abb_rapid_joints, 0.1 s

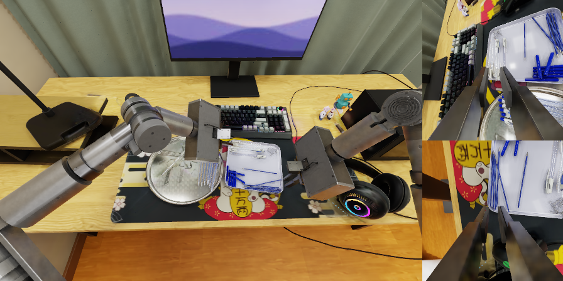R joints 143 -92 -99 -68 26 116 -69, 504 -148 70, -1 30 -95, 100 -3 -2, 12. L joints -130 -89 143 -80 -42 59 50, 622 18 101, 30 -64 -70, -91 4 -42, 15. Camera 287 71 567, 58 0 -81, 1 -100 0
T_ROB_R: MoveAbsJ [142.9,-91.7,-98.8,-67.7,26.2,116.1,-68.5], vmax, fine, tool0;
T_ROB_R: g_MoveTo 11.8;
T_ROB_L: MoveAbsJ [-129.5,-89.3,142.7,-79.5,-41.5,59.2,49.8], vmax, fine, tool0;
T_ROB_L: g_MoveTo 14.7;

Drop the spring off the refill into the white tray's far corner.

T_ROB_R: MoveAbsJ [142.9,-91.4,-98.4,-69.1,26.2,116.5,-68.1], vmax, fine, tool0;
T_ROB_R: g_MoveTo 10.6;
T_ROB_L: MoveAbsJ [-129.8,-88.6,142.5,-80.3,-41.6,59.8,49.6], vmax, fine, tool0;
T_ROB_L: g_MoveTo 15.3;
